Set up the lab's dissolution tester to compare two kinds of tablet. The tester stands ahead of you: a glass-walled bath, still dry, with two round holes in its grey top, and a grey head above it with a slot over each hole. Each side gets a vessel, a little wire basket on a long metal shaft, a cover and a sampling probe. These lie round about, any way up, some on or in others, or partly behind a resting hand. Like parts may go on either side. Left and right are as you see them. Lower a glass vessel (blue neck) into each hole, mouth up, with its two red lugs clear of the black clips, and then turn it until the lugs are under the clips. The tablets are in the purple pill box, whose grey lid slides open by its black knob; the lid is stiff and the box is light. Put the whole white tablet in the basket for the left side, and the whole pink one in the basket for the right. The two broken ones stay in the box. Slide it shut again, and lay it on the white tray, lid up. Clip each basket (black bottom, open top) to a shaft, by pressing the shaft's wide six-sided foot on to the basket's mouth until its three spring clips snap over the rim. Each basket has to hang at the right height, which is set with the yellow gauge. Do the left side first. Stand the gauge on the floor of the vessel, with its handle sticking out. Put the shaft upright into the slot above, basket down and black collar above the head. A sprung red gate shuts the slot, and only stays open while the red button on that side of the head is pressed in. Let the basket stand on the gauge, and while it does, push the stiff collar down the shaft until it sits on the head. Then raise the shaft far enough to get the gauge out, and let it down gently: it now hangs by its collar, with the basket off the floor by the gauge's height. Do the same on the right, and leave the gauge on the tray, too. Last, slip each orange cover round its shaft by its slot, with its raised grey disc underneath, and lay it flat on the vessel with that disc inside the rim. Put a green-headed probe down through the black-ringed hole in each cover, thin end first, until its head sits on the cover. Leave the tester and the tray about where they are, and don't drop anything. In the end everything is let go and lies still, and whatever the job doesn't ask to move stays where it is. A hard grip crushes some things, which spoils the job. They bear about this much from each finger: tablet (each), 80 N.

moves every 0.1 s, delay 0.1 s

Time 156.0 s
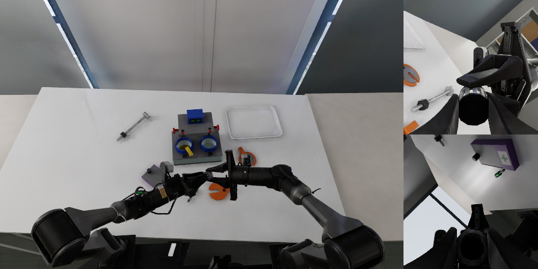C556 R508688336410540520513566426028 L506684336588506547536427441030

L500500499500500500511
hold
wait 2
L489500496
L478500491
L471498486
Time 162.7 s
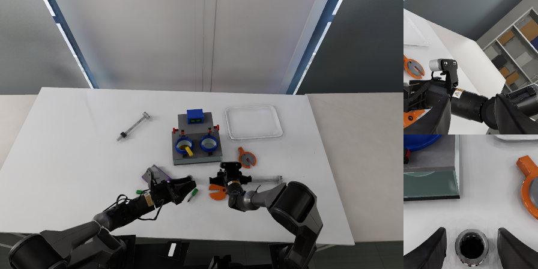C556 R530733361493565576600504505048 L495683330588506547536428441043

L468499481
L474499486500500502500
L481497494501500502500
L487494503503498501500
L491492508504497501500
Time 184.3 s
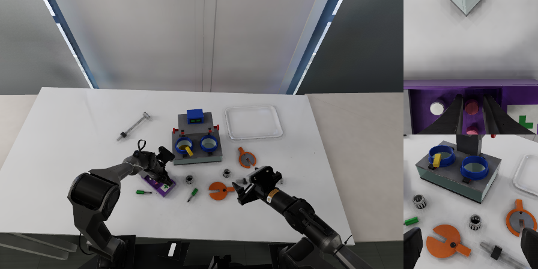C556 R540692337457559568584499554093 L462736356512598515576500435021

L499501499499500500490
L500501499499500500491
L500501498499500500493
L500501498499500500494
L500501498499500500495
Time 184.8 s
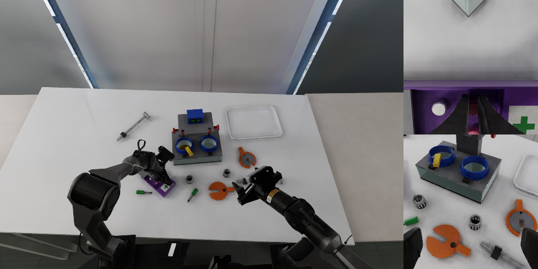C556 R540692337457559568584499554093 L462736356512598515576500435011

L500501498499500500495
L500491498499500500505
L499480499
L499481500
L500483505
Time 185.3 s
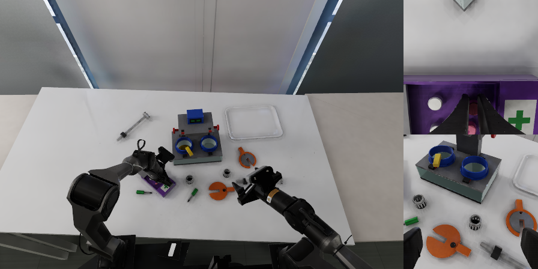C556 R540692337457559568584499554093 L462735354512599511576498435011

L500487509504499500500
L500488510505499500500
L500488510505500500500
L500489510505501500500
L500491508504501500500
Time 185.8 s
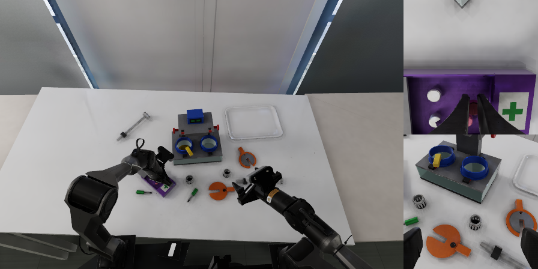C556 R540692337457559568584499554093 L462733354512599511577498436011

L500495505
L500497503
hold
hold
hold
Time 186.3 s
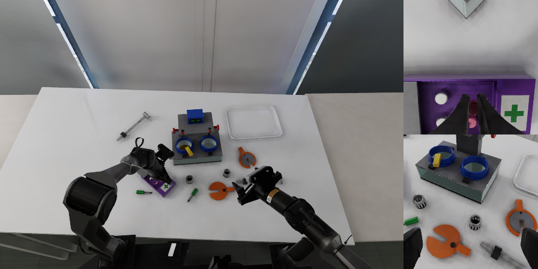C556 R540692337457559568584499554093 L462731355512598514576500435011

hold
L507488500500501500500
L513475501500503500500
L530468501500508500500
L543467499499513500500
L548478497499515501500
L547488495499514501500
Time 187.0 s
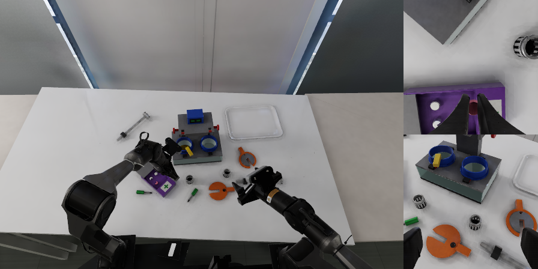C556 R540692337457559568584499554093 L471720357514598514571500429011

L541499494498512502500
L535510493497510502500
L529515493498508502500
L524517494498506502500
L520516496499505501500
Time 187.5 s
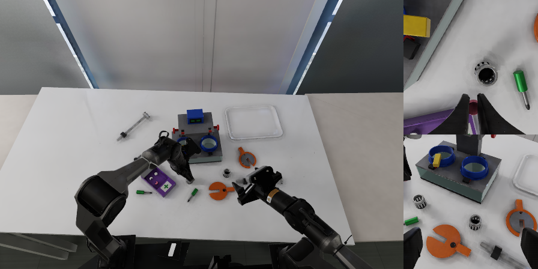C556 R540692337457559568584499554093 L487719355515598511559500419011

L517513498500504501500
L512513499500503500500
L508513500
L506514500
L506515499
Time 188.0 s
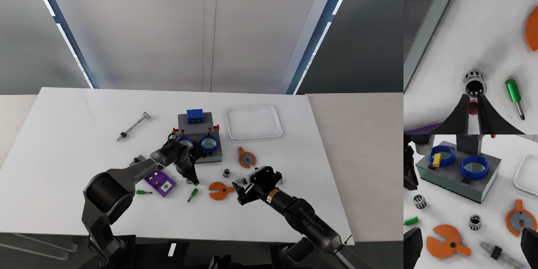C556 R540692337457559568584499554093 L491723354514598510556501417011

L504516498500502501500
L504516497
L502514496
L501512496
L500510496
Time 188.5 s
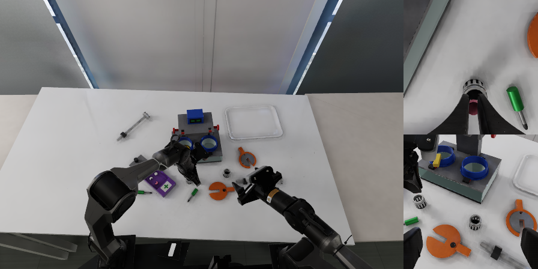C556 R540692337457559568584499554093 L493725355515598511555501417011

L500510496
L500509496
L500509496
L500507497
L500505498
